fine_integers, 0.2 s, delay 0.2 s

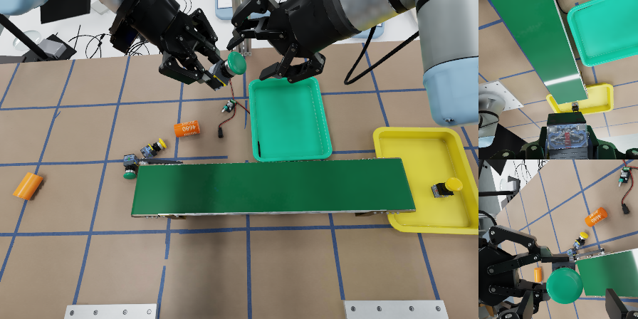R 503 -16 475, 24 66 -71, -23 -67 -70, 71. L 522 41 425, -21 -62 -76, 94 -33 0, 39. Camera 184 -18 792, 41 5 -91, -1 -100 -6
50339,-1588,47469,-23336,3978,-1672,7079,52221,4099,42535,21321,15133,-7939,3921

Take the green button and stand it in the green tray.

50327,-1610,47470,-23331,3978,-1671,7082,51189,1846,44660,21311,15139,-7947,32
